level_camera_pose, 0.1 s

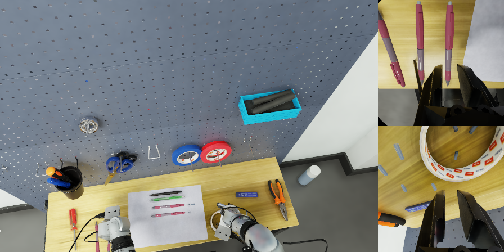R 158 1088 240, 6 94 34, -93 -7 36, 16. L -244 1092 152, 0 100 4, 98 0 18, 19. Camera 1132, 1 87 49, 100 -1 0
R540772310506594534407493536016 L439773288500600504598500518019

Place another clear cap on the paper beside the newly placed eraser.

R543772311508593535405497530017 L439773288499600504598500518020
